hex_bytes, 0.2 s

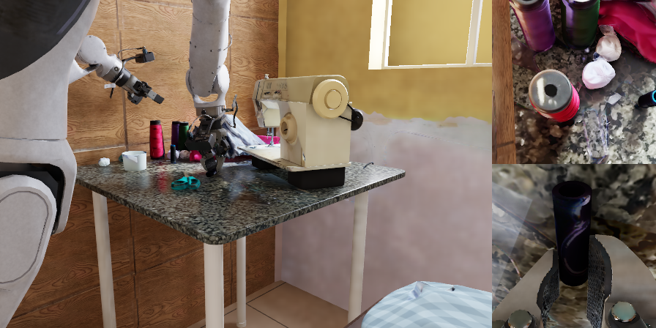R -87 237 1058, 7 100 -3, -94 7 33, 15. L -297 58 1265, 61 59 53, 65 1 -76, 121. Camera 250, 0 20 98, 100 0 0

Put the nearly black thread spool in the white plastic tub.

7FA7FF7EB7F77FD803FFF800800800800800800000
